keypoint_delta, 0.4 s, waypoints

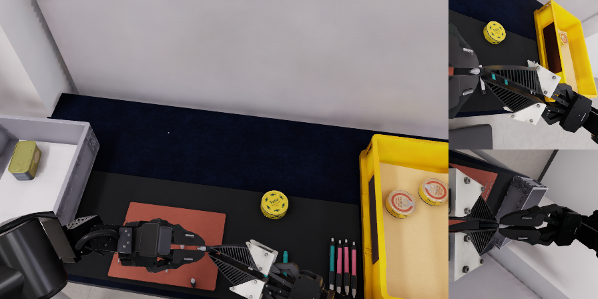R -15 802 276, -88 10 47, 33 -57 75, 12. L -52 784 279, 75 64 17, -3 29 -96, 9. Camera 1001, 0 83 55, 100 0 0

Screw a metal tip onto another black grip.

R500502500505493510497507492 L499502499494504515508495486
